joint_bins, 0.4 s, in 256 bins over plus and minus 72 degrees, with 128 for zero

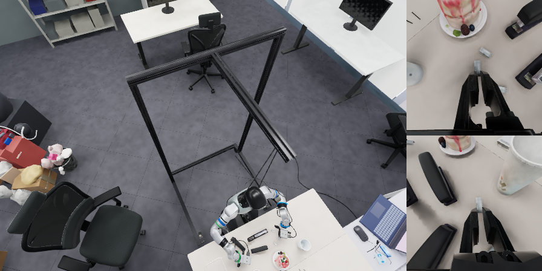R joints -25 -56 15 -3 32 41 40, 323 -172 41, 48 54 -69, 74 -67 -1, 9. L joints -30 45 -15 -22 -20 72 -32, 311 138 40, 48 -38 -79, -69 -71 -8, 9. Camera 138 -433 1800, -44 23 -87, 47 88 0

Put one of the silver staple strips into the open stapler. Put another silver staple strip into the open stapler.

118 115 128 111 135 140 141 0 112 147 101 111 133 112 107 0
